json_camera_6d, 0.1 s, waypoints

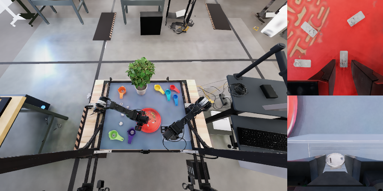R 241 323 937, 1 40 91, 100 -2 0, 32. L -12 266 995, 30 46 84, -22 89 -41, 19. Camera 1035, 0 -43 -90
{"right": {"position": [0.241, 0.323, 0.937], "rotation": [-0.020, -0.915, 0.404, 1.000, -0.023, -0.004], "gripper": 0.032}, "left": {"position": [-0.012, 0.266, 0.995], "rotation": [0.930, 0.060, -0.364, -0.217, 0.886, -0.410], "gripper": 0.019}}

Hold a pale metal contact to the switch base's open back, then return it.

{"right": {"position": [0.241, 0.327, 0.944], "rotation": [-0.018, -0.915, 0.403, 1.000, -0.021, -0.004], "gripper": 0.000}, "left": {"position": [-0.013, 0.262, 0.985], "rotation": [0.927, 0.057, -0.370, -0.219, 0.885, -0.412], "gripper": 0.020}}
